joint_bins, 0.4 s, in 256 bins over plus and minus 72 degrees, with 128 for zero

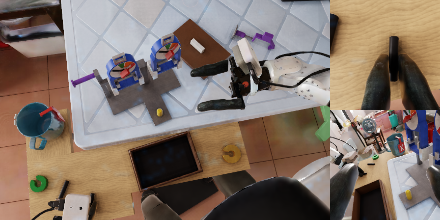R joints -6 -79 12 -22 86 2 41, 242 -103 202, 42 90 -9, 84 -43 -34, 74. L joints 49 97 11 -22 -62 8 -10, 182 232 17, 42 -33 -84, -62 -79 0, 9. Camera 141 43 680, 21 -13 -97, -54 -84 0

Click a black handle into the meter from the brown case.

128 128 128 128 128 128 128 233 144 116 163 118 130 149 118 0
